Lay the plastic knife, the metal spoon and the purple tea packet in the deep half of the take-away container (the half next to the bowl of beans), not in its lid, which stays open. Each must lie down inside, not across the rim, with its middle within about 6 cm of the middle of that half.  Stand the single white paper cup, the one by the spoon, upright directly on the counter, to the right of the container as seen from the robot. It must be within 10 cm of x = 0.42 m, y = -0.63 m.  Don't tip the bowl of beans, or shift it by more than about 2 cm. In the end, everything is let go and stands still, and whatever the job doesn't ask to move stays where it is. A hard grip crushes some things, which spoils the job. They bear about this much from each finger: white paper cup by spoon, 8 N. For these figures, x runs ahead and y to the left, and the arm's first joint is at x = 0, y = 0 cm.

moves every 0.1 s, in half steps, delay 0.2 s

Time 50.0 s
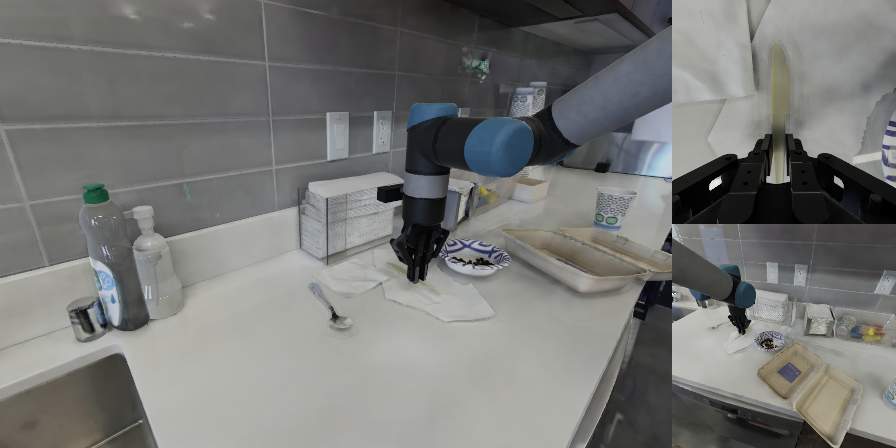C520 R542576387501600499586500551012

R499444506
R499456506
R499468506
R499474506
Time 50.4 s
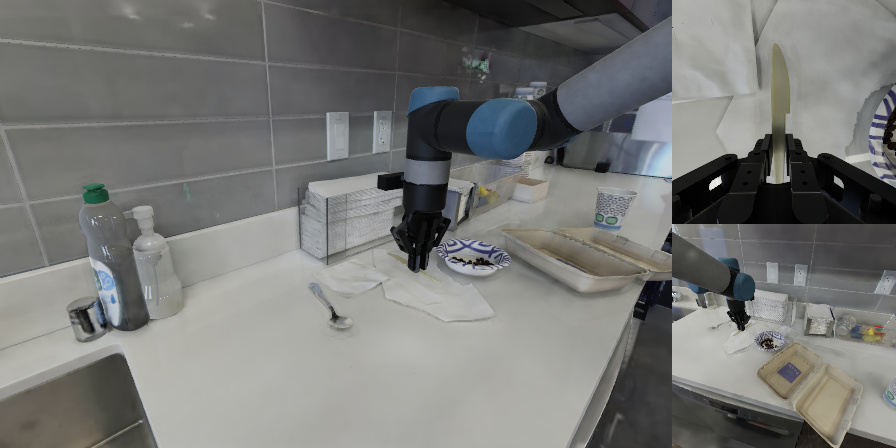C520 R542571387501600499586500551012

R497478507
R499482506
R498486504
R499492503
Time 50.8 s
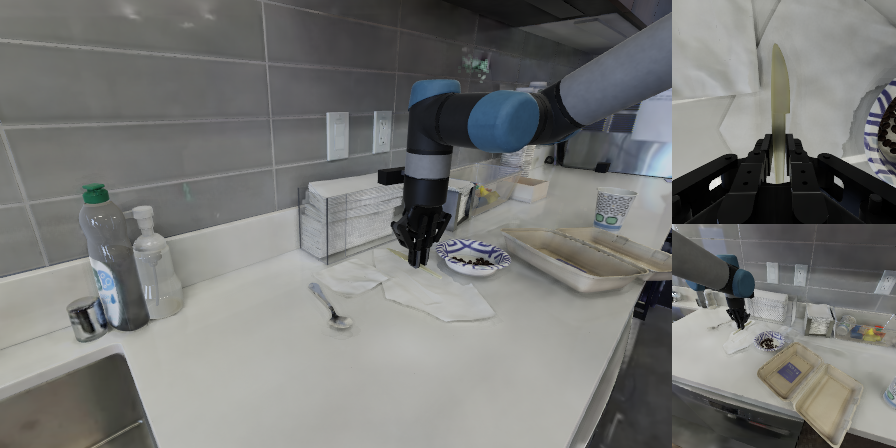C520 R542569387501600500586500551012

hold
hold
R500504500
R500506500
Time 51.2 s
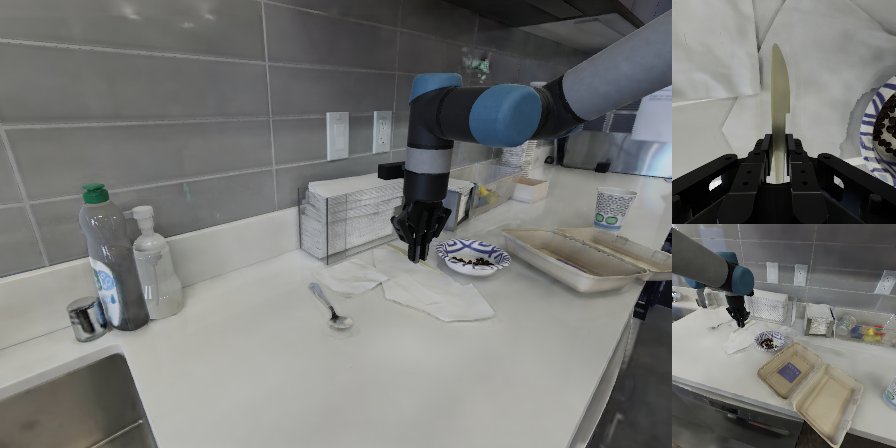C520 R542567387500600501586500551012

R500506500
R500506500
R500506500
R500506500
R501506497
R501506497
R501504497
R501504497
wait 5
R517496511500502500490
R562490535500508500490
R629482567500514500490
R708470595500522500490
R683470582500518500490
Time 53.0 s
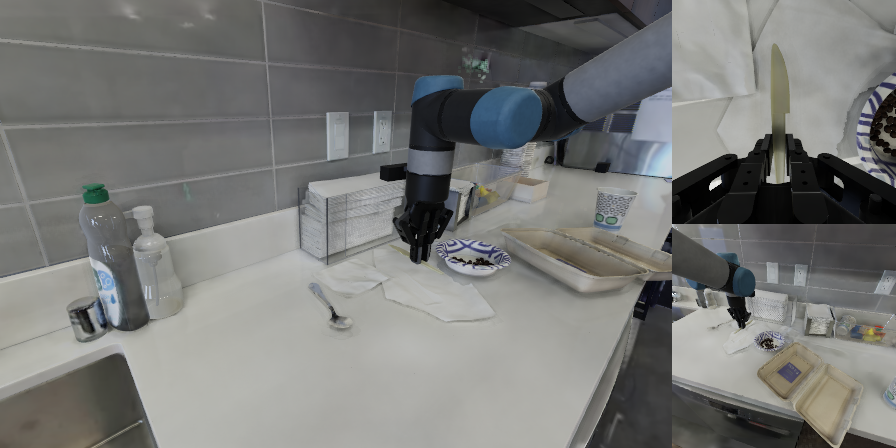C520 R545568389500600500587500550012

R733464585500524500490
R772458576501526502490
R724464557501522502490
R752462546503524501490
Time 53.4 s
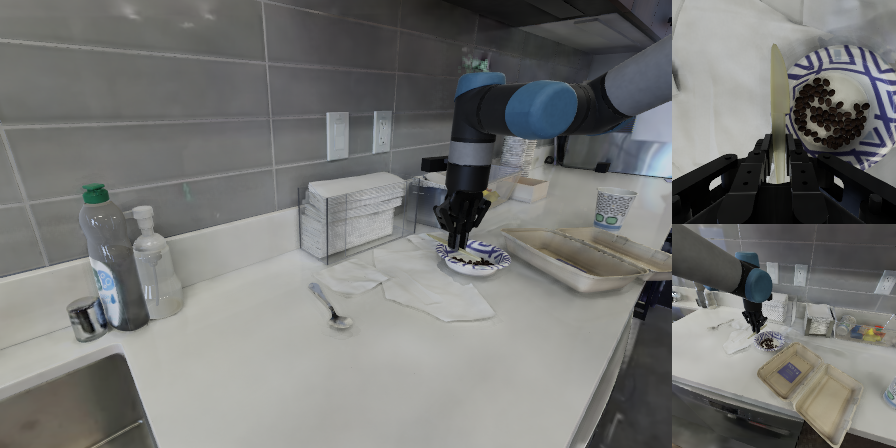C520 R572565401500600499591500541012

R754462527503526501490
R700468515502520499490
R688470504502520499490
R646476499502514499490
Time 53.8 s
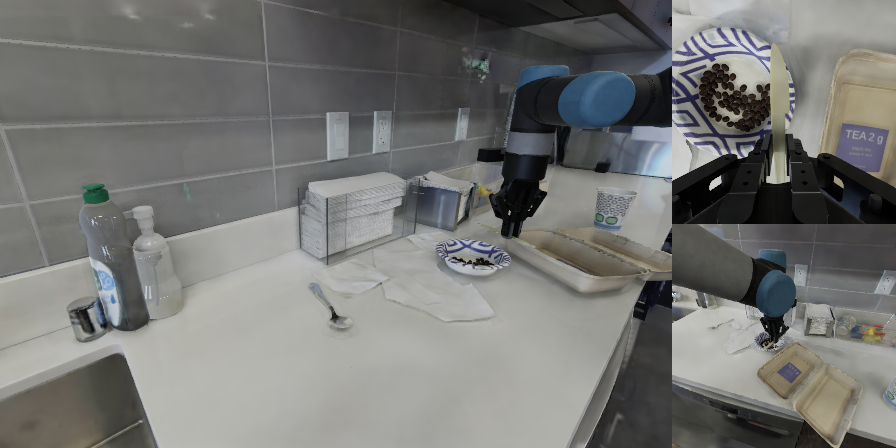C520 R598562406500600499594500533012

R602480497502510499490
R565484497502506499490
R537488497
R518488498
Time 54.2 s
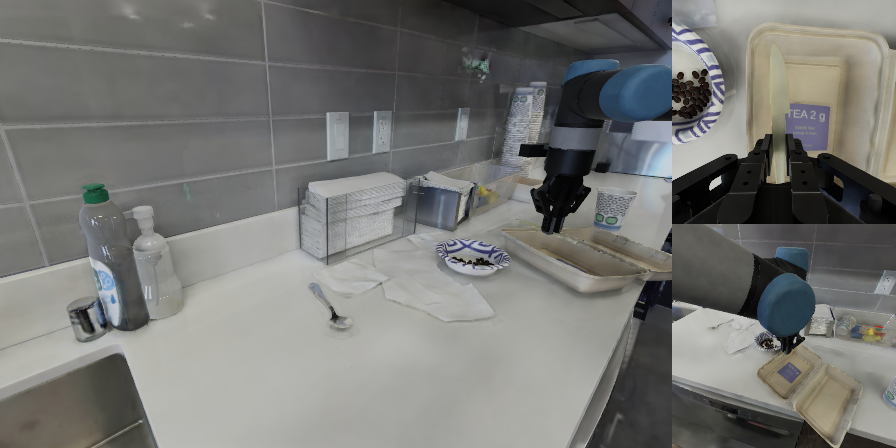C520 R616561406500600499596500526012

R509490499
R504490499
R502492499
R500496500
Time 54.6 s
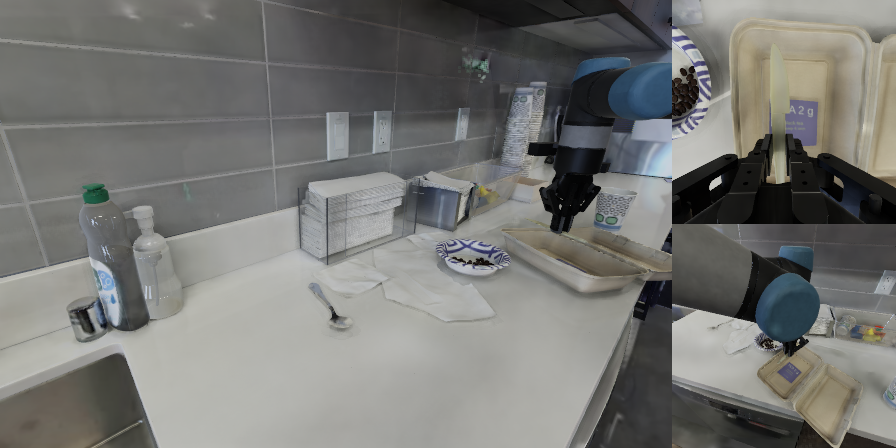C520 R620560406500600499597500525012

hold
hold
hold
hold
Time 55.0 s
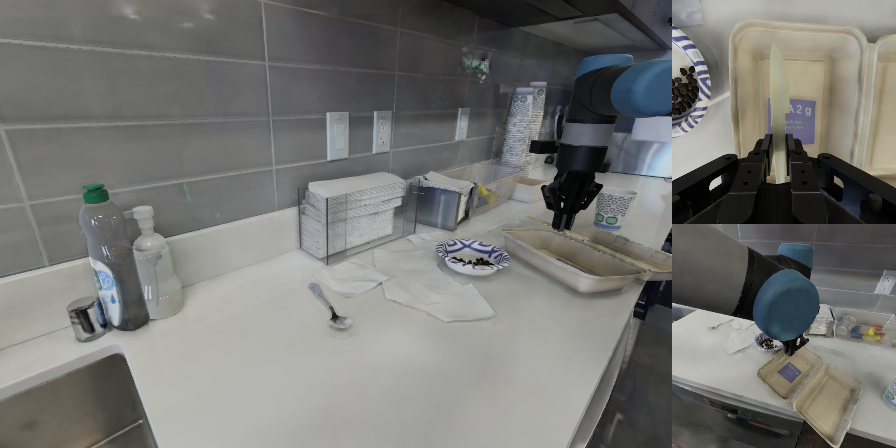C520 R620559406501600500597500525012

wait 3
R499528496
R503580483
R507630467
R508642461
R508614466
R505578475
R504544485
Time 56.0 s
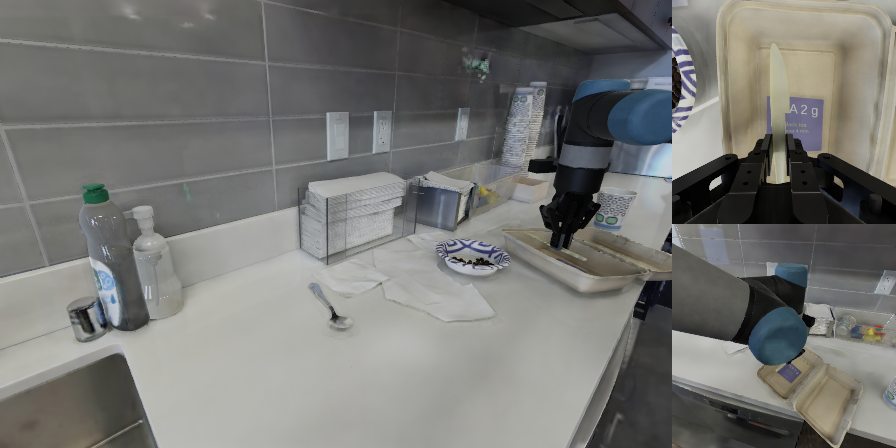C520 R620572403501600500597499525012

R503524491
R502514496
R503510498
R502506499
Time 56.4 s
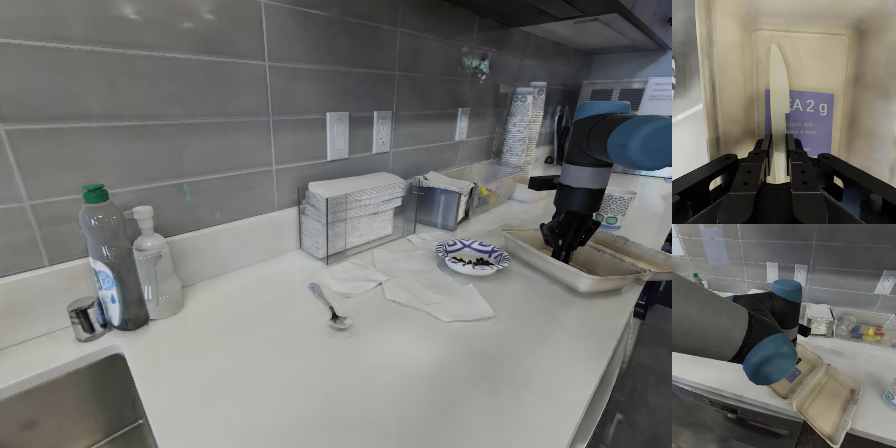C520 R621577401501600500597499525012

R502504499
hold
hold
hold
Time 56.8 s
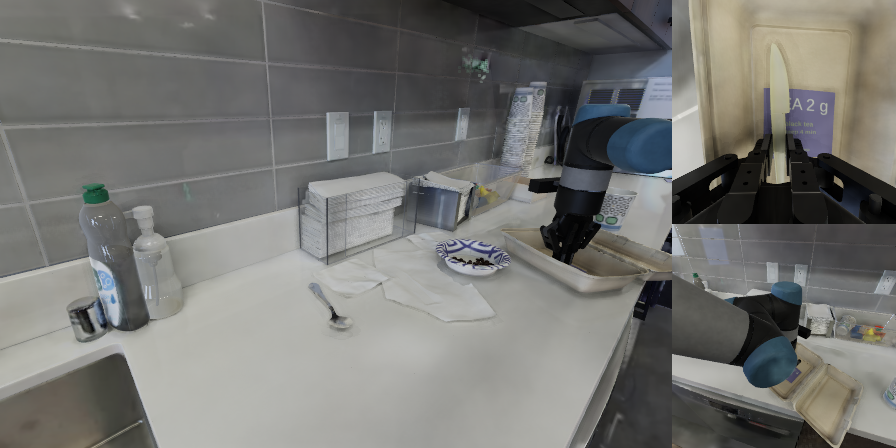C520 R621578401501600500597500525012

hold
R500498500501500502514
R500498500501500502512
R500498500500500500512
R500498500500500500512
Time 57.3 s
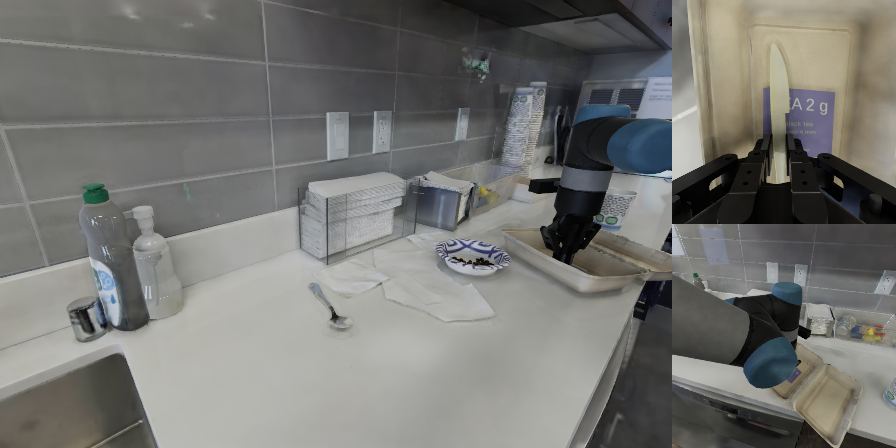C520 R621578400500600500597500525012

R499498503500500500508
R499498503
hold
hold
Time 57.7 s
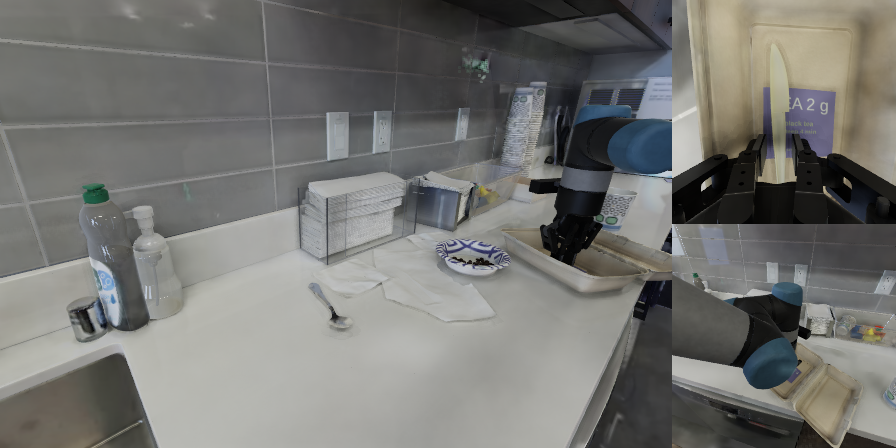C520 R621578401500600500597500525023

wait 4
R499488498
R499476498
R499466498
R500456500
R500450500
R500446500
